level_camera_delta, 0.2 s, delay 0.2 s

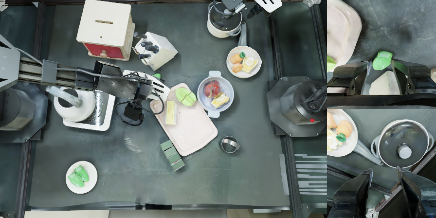R 251 567 424, -1 100 2, -54 -2 84, 37. L -30 693 243, 17 91 38, -92 1 40, 32. Camera 708, 1 98 20, 100 -1 0

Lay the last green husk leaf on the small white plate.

R500500500500500500501 L497476491498495500484
